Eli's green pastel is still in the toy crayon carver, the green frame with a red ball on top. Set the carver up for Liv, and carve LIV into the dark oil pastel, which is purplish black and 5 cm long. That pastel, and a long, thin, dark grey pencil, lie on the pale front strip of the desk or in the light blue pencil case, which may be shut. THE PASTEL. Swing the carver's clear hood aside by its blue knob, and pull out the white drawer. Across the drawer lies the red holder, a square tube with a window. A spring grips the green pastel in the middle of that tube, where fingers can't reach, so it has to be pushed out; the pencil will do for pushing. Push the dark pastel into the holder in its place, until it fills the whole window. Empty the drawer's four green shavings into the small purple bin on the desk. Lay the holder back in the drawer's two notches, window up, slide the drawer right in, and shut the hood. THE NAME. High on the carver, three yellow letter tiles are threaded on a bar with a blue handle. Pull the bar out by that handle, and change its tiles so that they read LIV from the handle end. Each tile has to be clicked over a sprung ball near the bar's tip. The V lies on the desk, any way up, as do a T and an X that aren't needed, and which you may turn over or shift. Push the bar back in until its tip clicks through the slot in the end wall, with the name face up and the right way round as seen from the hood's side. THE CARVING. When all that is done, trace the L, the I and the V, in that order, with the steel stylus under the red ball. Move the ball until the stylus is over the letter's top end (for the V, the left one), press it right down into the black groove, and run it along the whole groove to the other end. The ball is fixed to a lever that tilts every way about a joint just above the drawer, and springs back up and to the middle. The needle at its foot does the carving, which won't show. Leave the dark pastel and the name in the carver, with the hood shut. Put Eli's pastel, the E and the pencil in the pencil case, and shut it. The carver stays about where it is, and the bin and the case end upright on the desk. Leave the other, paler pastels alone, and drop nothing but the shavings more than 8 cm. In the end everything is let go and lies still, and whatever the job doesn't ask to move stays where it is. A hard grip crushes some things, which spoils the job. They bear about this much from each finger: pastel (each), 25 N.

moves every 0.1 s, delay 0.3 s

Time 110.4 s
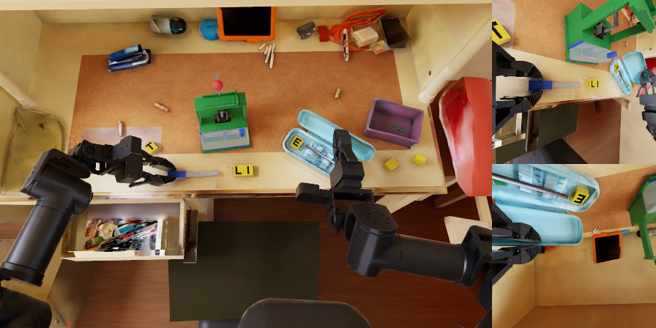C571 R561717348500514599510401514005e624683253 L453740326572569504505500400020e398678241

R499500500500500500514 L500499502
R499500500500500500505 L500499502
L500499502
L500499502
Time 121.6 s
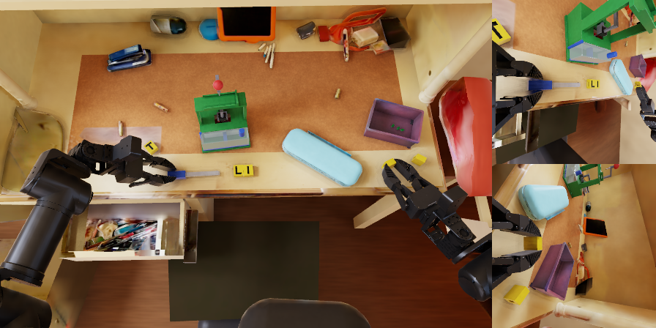C571 R596733331455523586589503546025e646662224 L453740326572569504505500400020e398678241

R500503500500500500520e499505496 L500499502
R501500500500500500518
R501499500500500500508
L500499502
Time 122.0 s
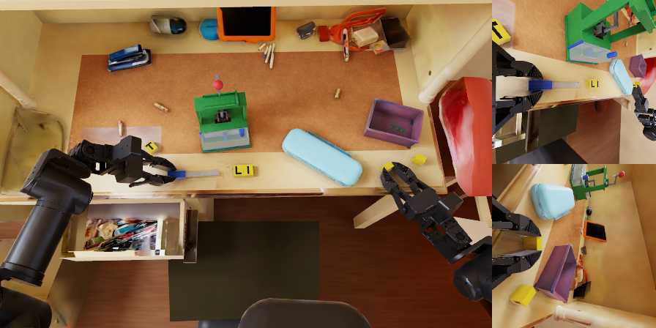C571 R597738331452521585587500549031e644668225 L453740326572569504505500400020e398678241

L500499502
L500499502
L500499502
hold
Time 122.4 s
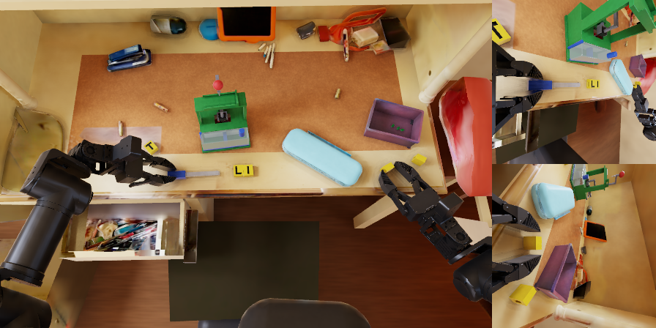C571 R597738331452521586587500549044e643669224 L453740326572569504505500400020e398678241

L500499502
L500499502
L500499502
L500499502
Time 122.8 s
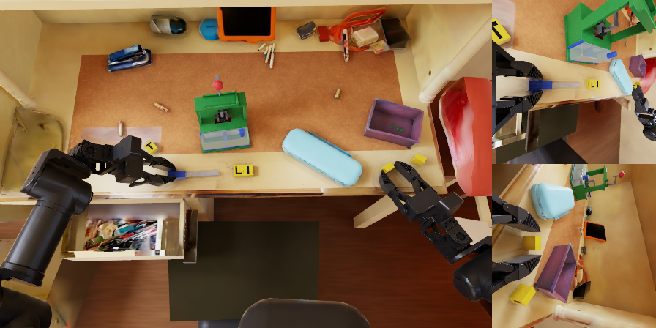C571 R597738331452521585587500549044e644666224 L453740326572569504505500400020e398678241

hold
L500499502
hold
R500498499493500497500 L500499502
R501496498486500493500 L500499502
R500488500480500489500 L500499502
R498487500474500486500 L500499502
R495485504473499485500 L500499501
R494487508478499487500 L500499502
R495489507485499491500 L500499502
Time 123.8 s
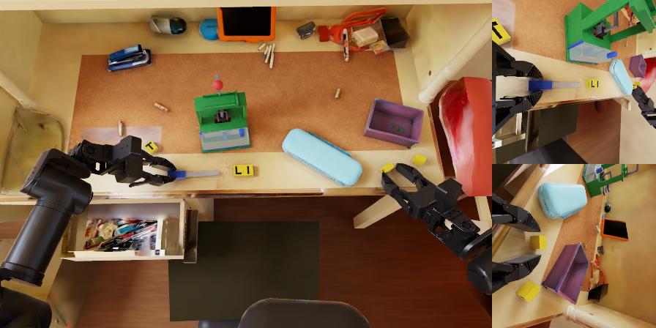C571 R599739329458548577588501548044e647655223 L453740326572569504505500400020e398678241

R495489509486499491500
R497494505487500492500
R496490511487500492500
R500494507488500493500
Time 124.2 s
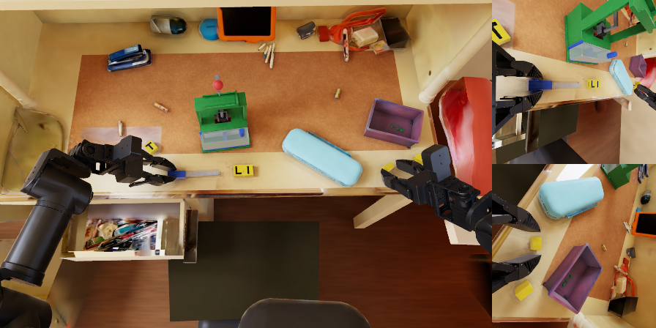C571 R598737329468576556587501549044e647650227 L453740327572569504505500400020e398678241

R496491510484500491500
R500493508476501486500
R493490512472500486500e450486589
R495489512472500485500
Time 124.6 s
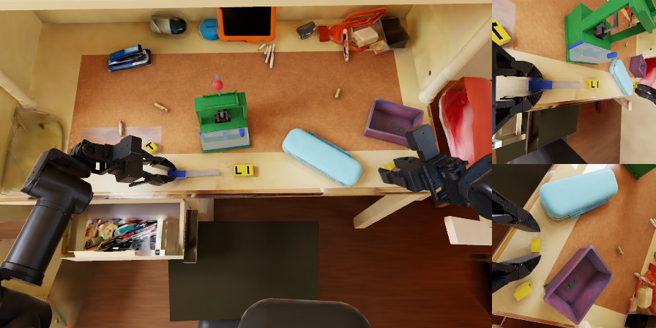C571 R598736329479590538587500549044e642658240 L453740327572569504505500400020e398678241

R507491509470501481500e425426582
R511489508467501477500e394432580
R518485510472501477500e390449565
R524479514477502477500e392469547
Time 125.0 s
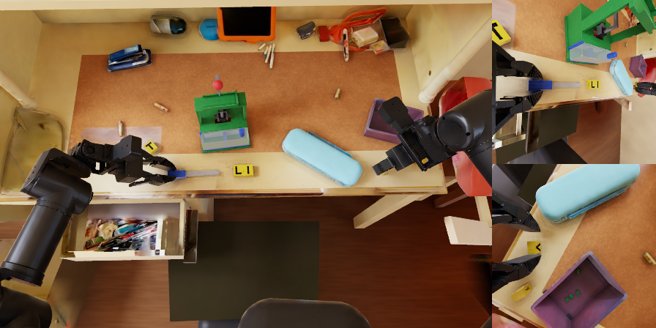C571 R592737330493600499586506551044e620653270 L453740327572569504505500400020e398678241

R526477517488502482500e425482527
R520480515496502487500e456491513
R513488511501500493500
R506498502
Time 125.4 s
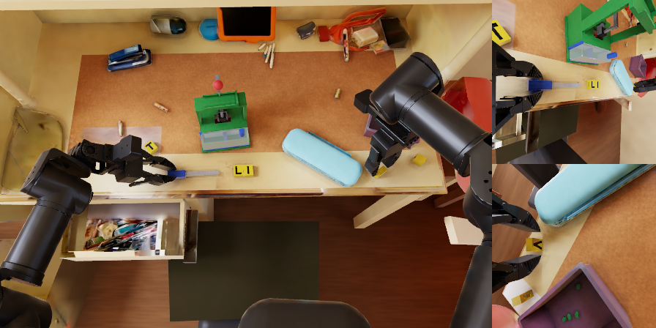C571 R592737329509595471587507549044e597642285 L453740327572569504505500400020e398678241

R501500502
R500499503
R500499502
hold
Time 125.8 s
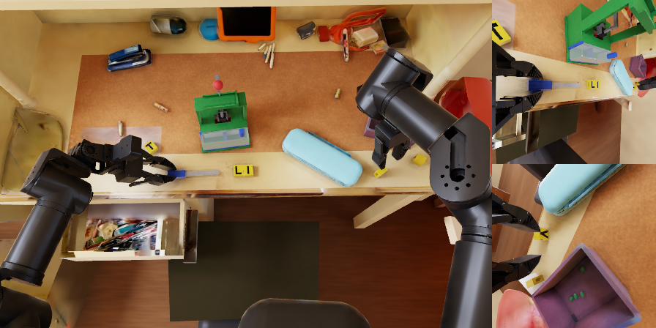C571 R596733332516594469587501548044e588640288 L453740327572569504505500400020e398678241

hold
hold
hold
R494500498500497500496
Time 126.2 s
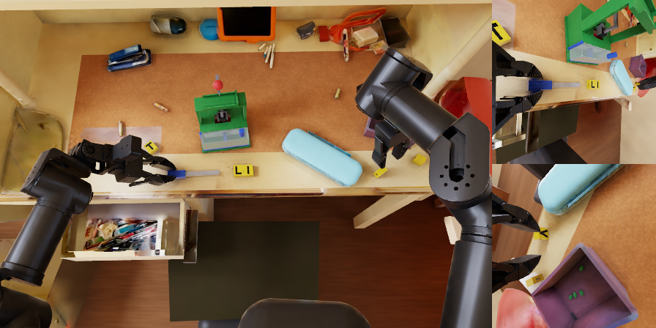C571 R596733333517594470587500549044e588640288 L453740327572569504505500400020e398678241

R488501497500494500500
R485501495500494501500
R486501495500494500500
R494507495500497500500e498495500
R499514494e498499500
R508515496
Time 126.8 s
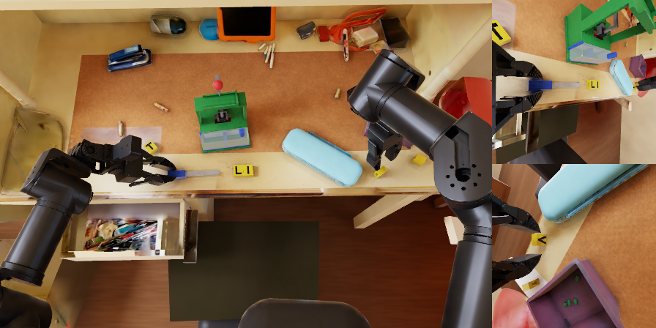C571 R592733332519594472583500555040e588639288 L453740327572569504505500400020e398678241

R506516495
R504511496500500500460
R501504499500500500460
R499501500500500500469
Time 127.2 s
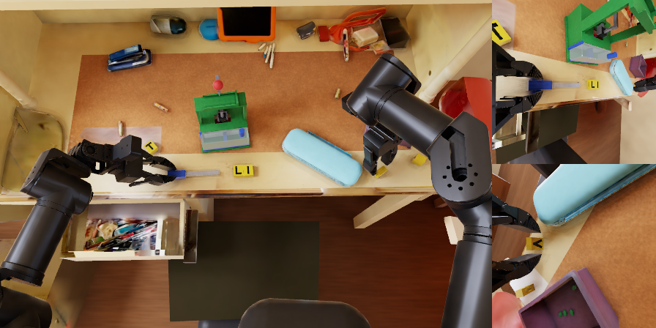C571 R591738330520594472582500557040e588639288 L453740327572569504505500400020e398678241

R500501500500500500476
R500501500500500500476
R500501500500500500476
hold
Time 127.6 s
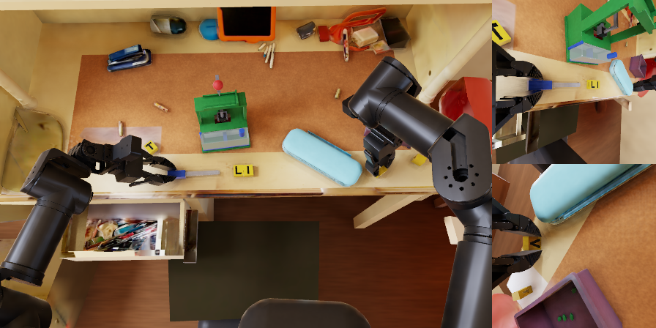C571 R592740329520594472582500557025e589640288 L453740327572569504505500400020e398678241

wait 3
R500489500
R500478500
R498465499505502502490
R495460497511503504490
R482461497519506507490e554463472
R470467496525507509490e559460461
R461476495530509509490e563469454
